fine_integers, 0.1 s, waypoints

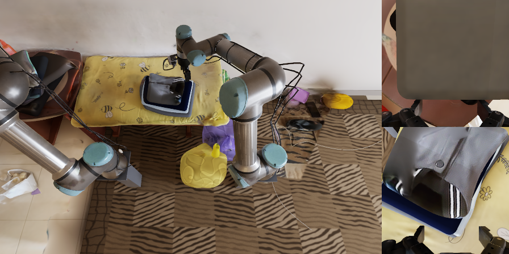R 515 19 203, 1 1 -100, 95 31 1, 88. L 407 1056 295, 1 0 -100, -81 -59 -1, 87. Camera -277 -23 1168, 42 0 -91, 1 -100 0
51492,1853,20319,18405,25419,144,8760,40687,105611,29521,-27951,14243,-184,8719

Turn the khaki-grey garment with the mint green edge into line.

51448,1871,20318,18345,25450,64,8717,43181,104788,29501,-26719,16454,-185,8720
